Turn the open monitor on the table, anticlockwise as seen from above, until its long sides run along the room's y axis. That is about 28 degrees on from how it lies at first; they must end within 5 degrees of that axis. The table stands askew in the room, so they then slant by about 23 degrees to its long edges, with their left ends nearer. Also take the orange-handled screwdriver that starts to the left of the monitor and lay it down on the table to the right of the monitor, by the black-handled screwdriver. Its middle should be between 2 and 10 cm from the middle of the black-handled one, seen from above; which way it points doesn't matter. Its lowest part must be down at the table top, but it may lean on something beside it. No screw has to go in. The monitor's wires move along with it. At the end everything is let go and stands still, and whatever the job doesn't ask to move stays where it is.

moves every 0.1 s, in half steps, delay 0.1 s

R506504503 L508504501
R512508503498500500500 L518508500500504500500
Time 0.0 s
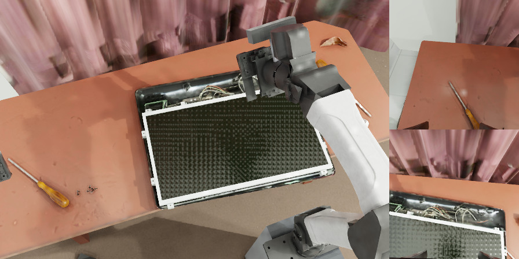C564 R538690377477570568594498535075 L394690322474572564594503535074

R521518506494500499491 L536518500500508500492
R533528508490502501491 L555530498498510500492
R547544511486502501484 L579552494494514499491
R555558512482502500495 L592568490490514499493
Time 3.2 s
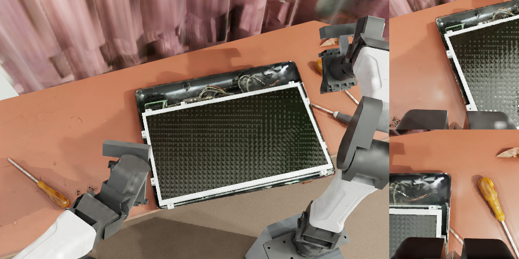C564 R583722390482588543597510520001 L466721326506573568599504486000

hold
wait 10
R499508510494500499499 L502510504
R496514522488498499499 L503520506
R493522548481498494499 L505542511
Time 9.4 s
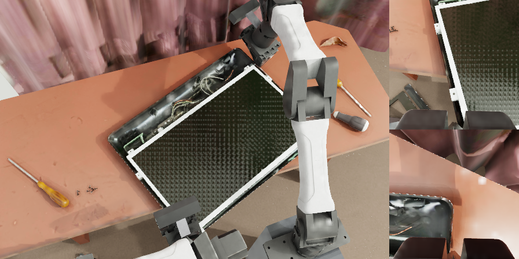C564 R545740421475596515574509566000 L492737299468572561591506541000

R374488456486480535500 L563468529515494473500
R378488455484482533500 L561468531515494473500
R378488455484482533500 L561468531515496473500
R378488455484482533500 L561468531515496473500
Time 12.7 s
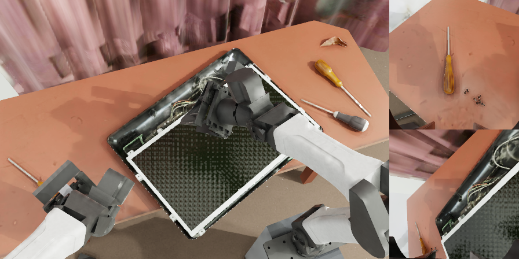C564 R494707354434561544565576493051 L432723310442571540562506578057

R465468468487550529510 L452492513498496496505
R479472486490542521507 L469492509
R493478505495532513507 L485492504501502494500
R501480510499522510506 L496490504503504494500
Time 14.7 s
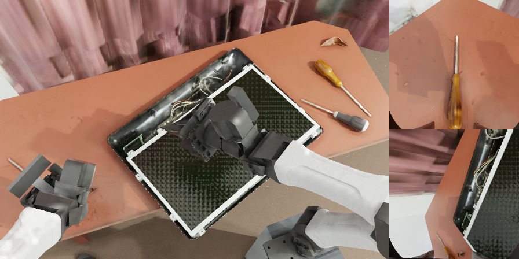C564 R490704350438556556551582474055 L420730316443571540559501581057

R498498500502498500506 L490536501492502503500
R500498500502500500506 L492534499492502503500
R500498500500500500506 L490532499492500503500
R500498500500500500506 L490532499492500501500
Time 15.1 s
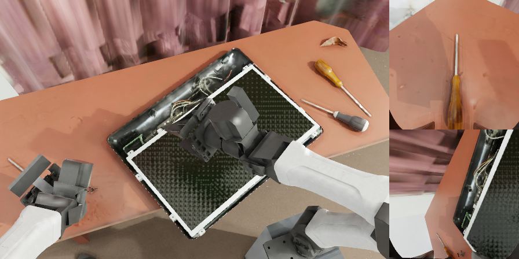C564 R490704350438556556551582474055 L419734318443571540559502581056

R498498500500500500506 L492530499492500501500
R498498500500500500506 L492532497492500501500
R500498500500500500506 L494530497492500501500
R498498500500500500506 L496524496492500501500
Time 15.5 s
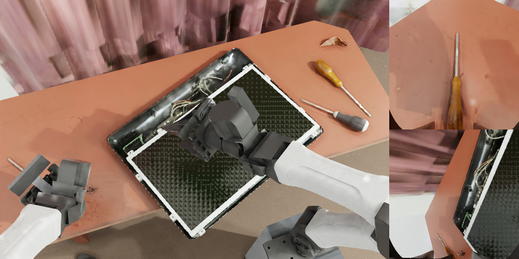C564 R490703350438556556551582474055 L417737319443572540558502581056

R498498500500500500506 L499518494492500501500
R498498500500500500506 L499516494494500501500
R500498502500500500506 L498516496494500501500
R500498502502500500506 L498516496494500503500
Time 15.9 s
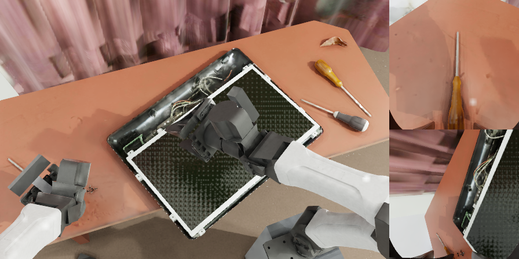C564 R490704349438556555551582474055 L417737318443572539559503581056

R500496502502500500506 L498512496
R500498502502500500506 L500506498
R498496502502500502506
R500496502502500502506
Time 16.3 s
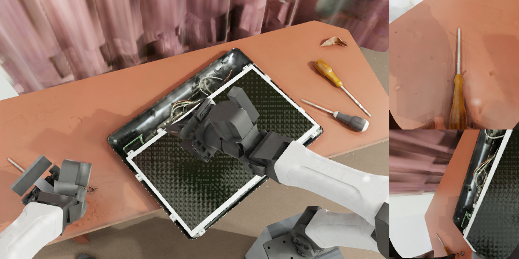C564 R490704349439556555551582474055 L417739318443573537559505581056

R500498502500500500506 L500500500500500500460
R500498502500500500506 L498500500500500500460
R500498502500500500506 L498500500500500502460
R500498502500500500506 L498500500500500502480
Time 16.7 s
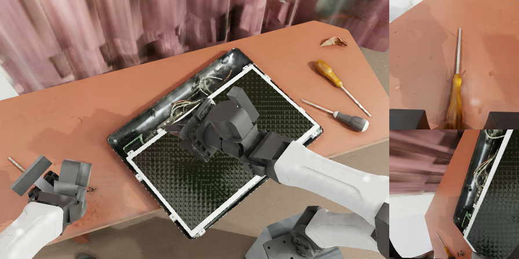C564 R490704349438556556551582474055 L417739318443573538559505581021

R500498500500500500506 L500500500500500500481
R498498500500500500506 L498502500500500500481
R498498500500500500506 L498502500500500500481
R500498502500500500506
R500500500500500500506 L500492498
R500502500500500500506 L500482498
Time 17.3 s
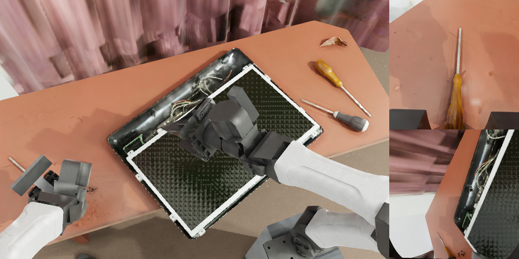C564 R490703350438556556551582474055 L417739318443573538559505581020

R500502500500500500506 L504462502
R500502500500500500506 L506442505500504500490
R500502500500500500506 L524424521506514499490
R500502500500500500506 L540408542514524498490
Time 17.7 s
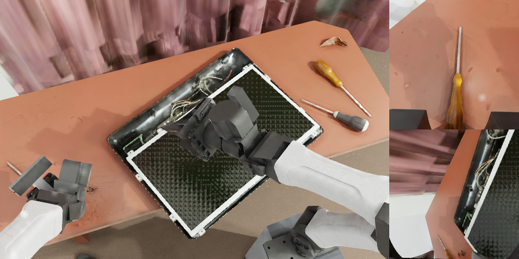C564 R490703350438556556551582474055 L417738315441574532559512580020

R500502500500500500506 L568406562517542494490
R500502500500500500506 L584416563515554494490
R500502500500500500506 L596428561511564493490
R500502500500500500506 L602432561509570493490
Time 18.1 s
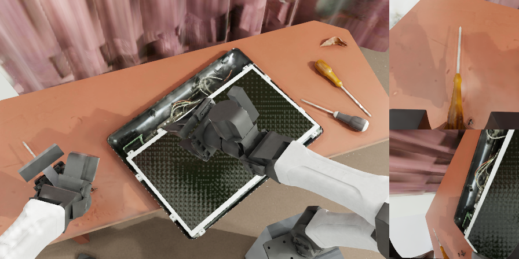C564 R490703350438556556551582474055 L425730321449574545574510567020

R500502500500500500506 L606428562509572493490
R500504500500500500506 L610426562509574493490
R502504498500500500506 L612428560507576493490
R502506498498500498506 L612434558505576494490
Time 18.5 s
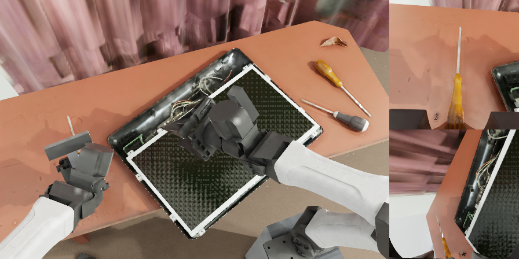C564 R489703350438555556550583474056 L438724329469574560592508538020

R502506498498500498506 L613442556505578494490
R502506498498500498506 L615448553504578496490
R502506498498500498506 L615446551505580494490
R502506498498500498506 L617442551505580494490
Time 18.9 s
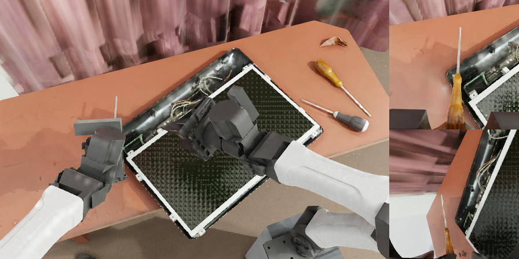C564 R489703350438555556550583475056 L453719337493575566600507503020

R502504498498500498506 L610440548505574492490
R500502498500500500506 L600442541505568492490
R500502500500500500506 L580452527505554494490
R500500500500500500506 L564460519505542494490
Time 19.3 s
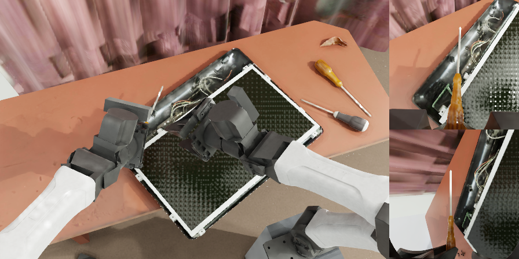C564 R490703349438556556551582474056 L466715345516575564595505470020

R500500500500500500506 L545466511505528494490
R500500500500500500506 L533468510505518494490
R500500500500500500506 L525468507507510493490
R500500500500500500506 L523466509507508493490
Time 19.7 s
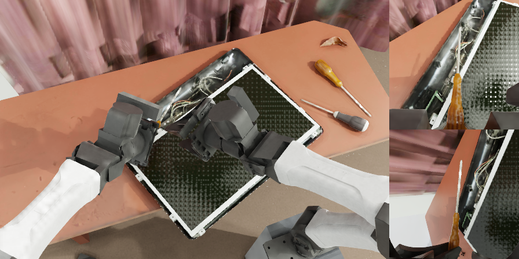C564 R490703349438556556551582474056 L470714346523576561591505459020

R500500500500500500506 L521466508507506493490
R500500500500500500506 L521466508507506493490
R500500500500500500506 L517470508505506494490
R500500500500500500506 L512478505504504496490
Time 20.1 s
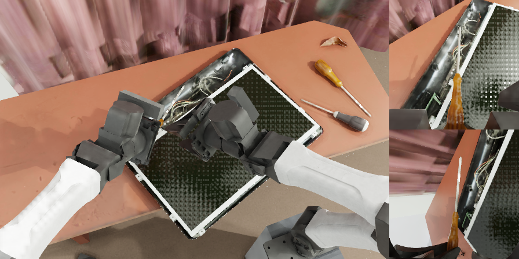C564 R490703349438556556551582474056 L472712347525575561590504457020

R500500500500500500506 L504488500
R500500500500500500506 L500496498
R500500500500500500506
R500500500500500500506
R500500500500500500506
R500500500500500500506
R500500500500500500506
R500500500500500500506
R500500500500500500506
R500500500500500500506
R500500500500500500506
R500500500500500500506
R493508507500500502506
R484514514498500502506
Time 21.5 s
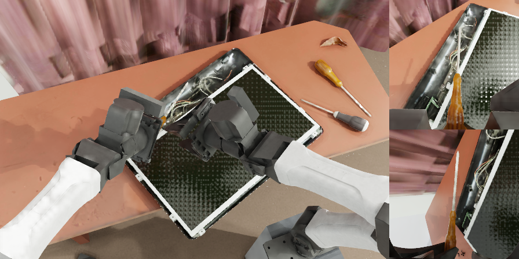C564 R489703350438555556550582474056 L473711348527574562590504456020

R473530523496502500506
R469536527494502499506
R476522522496502502506
R476510520498502504506
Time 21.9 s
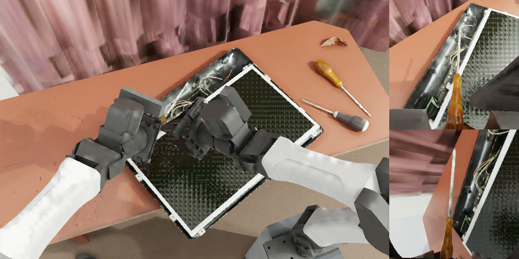C564 R486709352439557555552581473056 L473711348527574562590504456020

R475500524499502508506
R475502524497502506506
R478500522497502506506
R482490520499504508506
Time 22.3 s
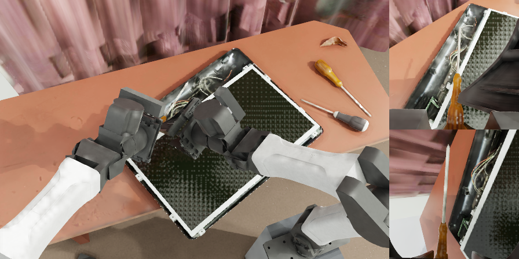C564 R483713354440558555552581472056 L473710348527574562590504456020

R482488520499504508506
R482490520499504506506
R482492522499504506506
R482492522499502506506
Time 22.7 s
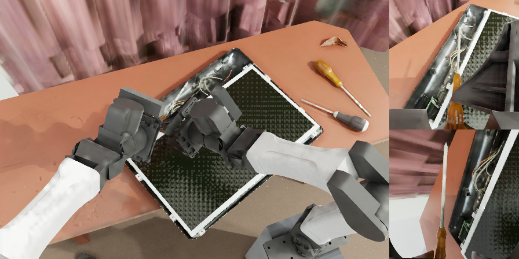C564 R481714356440558555552581471056 L473710348527574562590504456020

R484490518499502506506
R486488517499502506506
R490484515499502508506
R491482513499502508506
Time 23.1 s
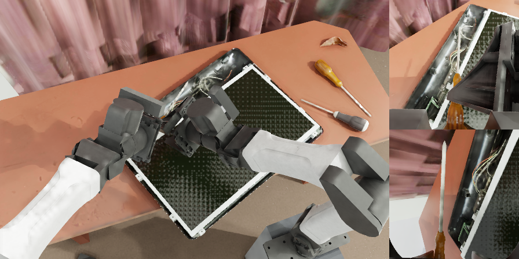C564 R480715357440558555552581471056 L473710348527574562590504456020

R493482513499504506506
R493484511499502506506
R495488510500502504506
R497496506500502502506
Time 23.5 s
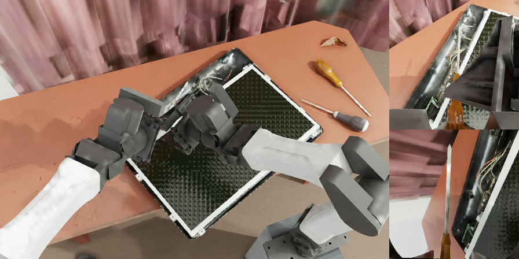C564 R480713358439557556550582471056 L473710348527574562590504456020

R496498502500500502506
R498498500500500502506
R498498500500500502506
R498498498500498500506
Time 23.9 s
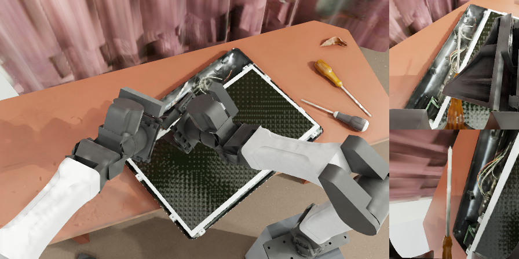C564 R479713359439557556549582470056 L473710348527574562590504456020

R500498498500498500506
R500500498500498500506
R500500498500500500506
R500502500500500500506
R500502500500500500460
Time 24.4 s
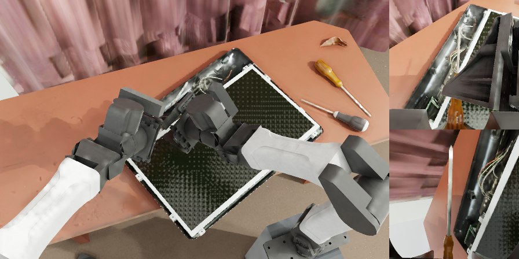C564 R479713359439556556548582470056 L473710348527574562590504456020

R500502500500500500460
R500502500500500500460
R502504498500500498474
R506510499498500496484
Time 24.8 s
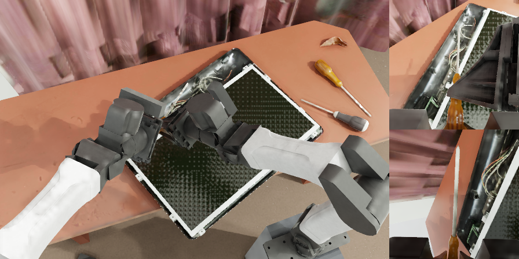C564 R479712359438555556547583471017 L473710347528574561590503456020

R504510498498500496484
R504510498498500496484
R504510498
R504508498
R504508500
R504508498 L498500500500498500536
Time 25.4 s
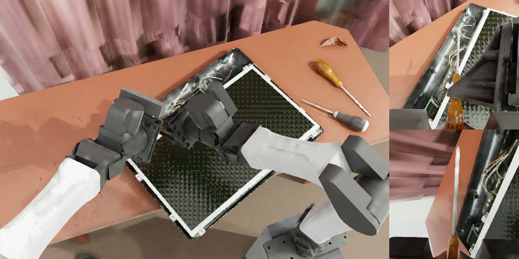C564 R479712359438555555548583470017 L473710347528574561590503456020

R502508500 L498498500500498500536
R502506500 L498498502500498500532
R498492504 L498502502500498500510
R503488512504500504490 L495496493500498500460
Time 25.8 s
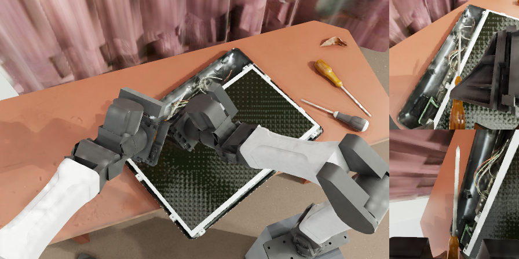C564 R480715358440559554551580469016 L473710347528574562589503455057

R510488523 L492488485498498500460
R530492537504494500490 L480470464
R547496545505488494490 L470456442498500502520
R584500563510482481490 L457434417498500502540
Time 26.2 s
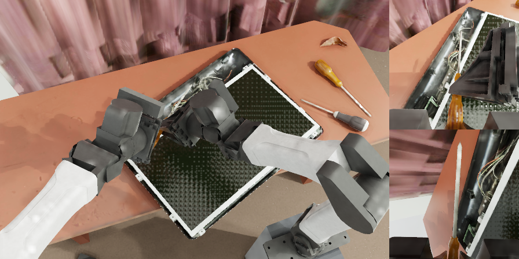C564 R480713360435557550549582470016 L473707345528573562589503455024

R611502576517478472490 L448420404500500500534
R596482544519452472490 L449430410502500500520
R588470525521436472490 L449452408498500502506
R590472520523428472490 L458476425494500503508
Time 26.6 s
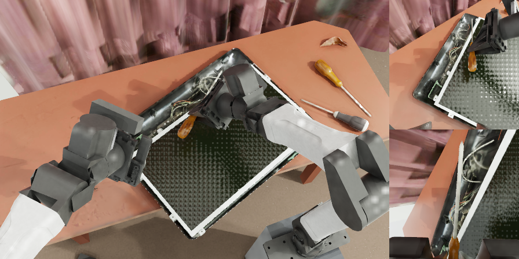C564 R502718371445569547565571472016 L465691329530571564589503455068

R592476520525424473490 L464486440493500505500
R596480524527424471490 L476502463493500505500
R598480529529424471490 L484512478491500505500
R601482535531424471490 L489520491491500505500
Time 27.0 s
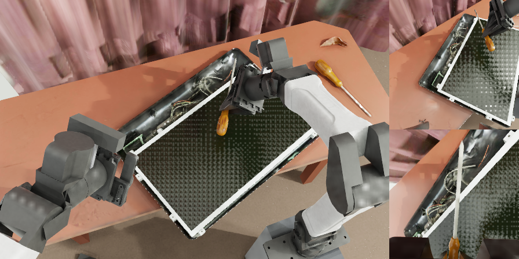C564 R521717374447579530582557495016 L461684320530570564589503455073

R606484540531424469490 L490524495491500505500
R610490544531426469490 L492522497491500505500
R614492546532426467490 L492522495491500505500
R618496547530428465490 L494522497491500505500
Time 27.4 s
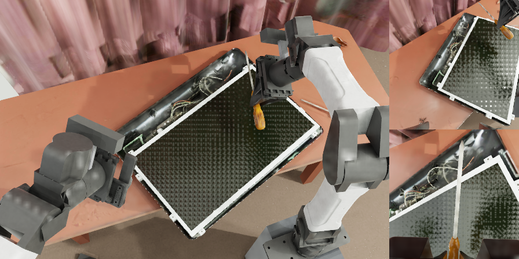C564 R542716378453586517586541529016 L460685319529571564590503455073

R624498547528430461490 L496518500494500503500
R630500548529430459490 L498518500
R634502546527432457490 L500516500
R636506545523436456490 L500514500
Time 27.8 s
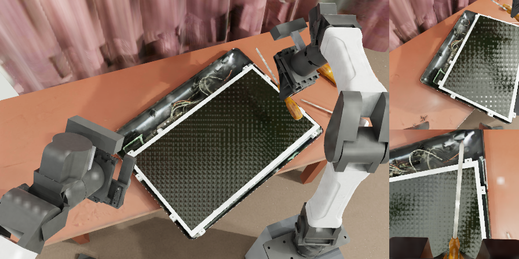C564 R558716382462592513579525555016 L460686319529572563590503456073

R636510545519440458490 L502508500
R634522544516450465490 L502504500
R632530542511458471490
R617536539508470481490
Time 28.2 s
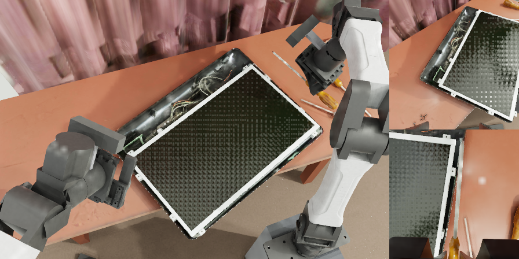C564 R579720388475596512566508575016 L459687319528574562590503456073

R600538539507478487490
R571528534507484491490
R549518529507490493490
R526504523505492494490
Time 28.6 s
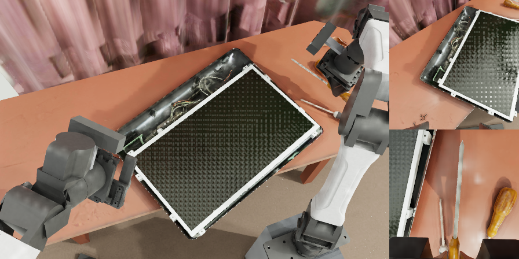C564 R594727391478597511559504580016 L460687319528574562590503456073

R514496522507494495490
R508494517504496496490
R507494513
R507494513
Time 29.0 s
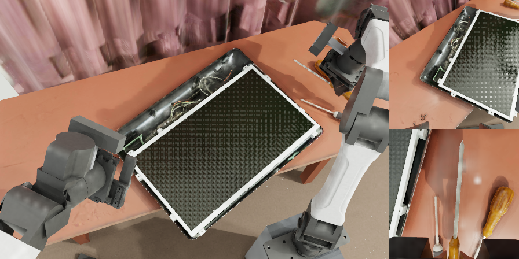C564 R596727392479597511557503582016 L460687319528574562590503456073

R507496511
R505498507
R504498504
hold
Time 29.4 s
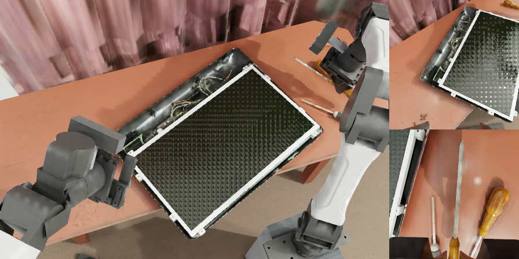C564 R597727393480597512557502582016 L460687319528574562590503456073

hold
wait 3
R500516500
R502532504
R502548504
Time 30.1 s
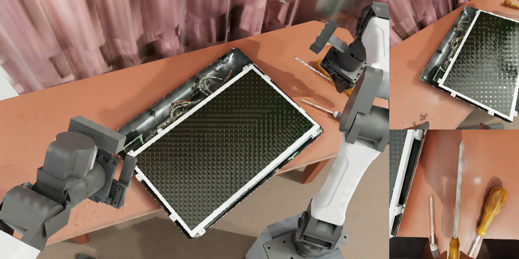C564 R597727395480597514557500582016 L460687319528574562590503456073

R499560494
R498560486492500501490
R498552484494500501490
R498540486494500501490
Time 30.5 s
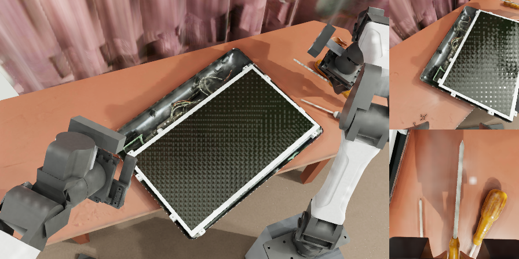C564 R598734397481597515557498582016 L460687319528574562590503456073

R498534486494500501490
R497532488
R498534486
R496536485494500503490
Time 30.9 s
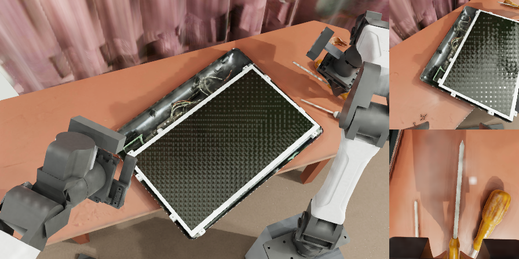C564 R598737397481597515557498582016 L460687319528574562590503456073

R496536485494500503490
R496530485
R496524483
R496518483
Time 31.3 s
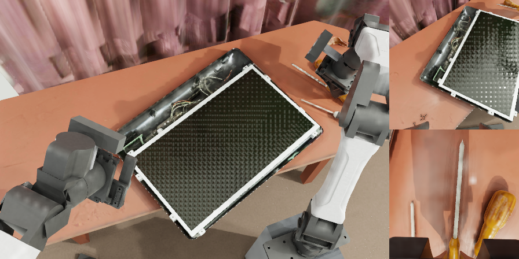C564 R598740397481597514557499582016 L460687319528574562590503456073

R496516483
R496516483
R496516483
R497512488
R497508490
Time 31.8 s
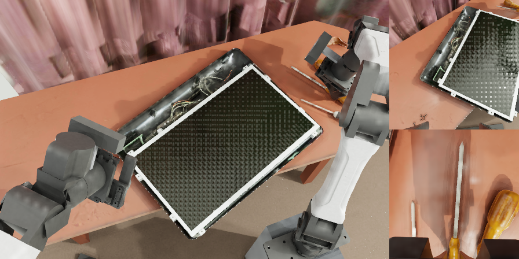C564 R598741397481597513557500582016 L460687319528574562590503456073

R497506492
R499502494
R498502496
R498502496
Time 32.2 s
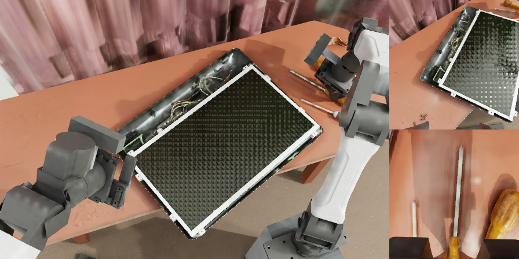C564 R598742396480597513556501583016 L460687319528574562590503456073

R498500496500502500514
R498500496500502500511
R500498496500502500511
hold
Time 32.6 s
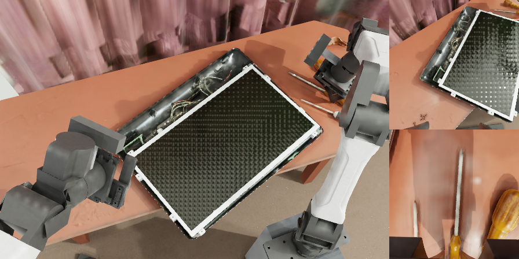C564 R598742396480597513556501583023 L460687319528574562590503456073

R500488498500500500484
R502480498500500500484
R502454500
R502426502
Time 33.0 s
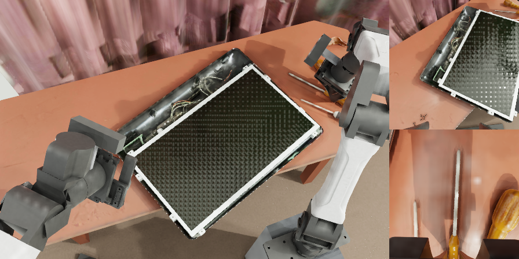C564 R597742393479597510556504583017 L460687319528574562590503456073

R509396511510506499514
R515374526522508498514
R521358508530518505532
R525350493535528512523
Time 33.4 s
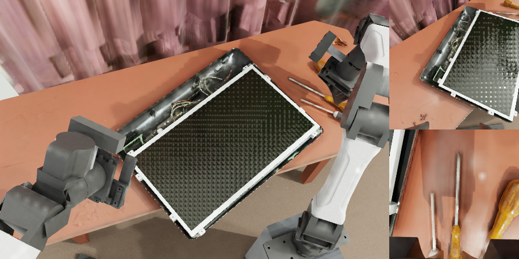C564 R598733390478597507558508581031 L460687319528574562590503456073

R524356478537534516532
R521364474536536520520
R506392479530528517520
R496418485522520516509
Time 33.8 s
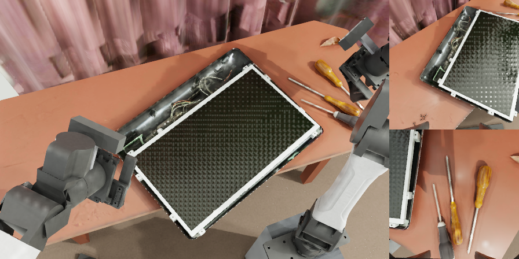C564 R605715385474594524572502569065 L460687319528574562590503456073

R486448499517510512508
R483466504511504507505
R487470509510502503505
R489470507510500501505
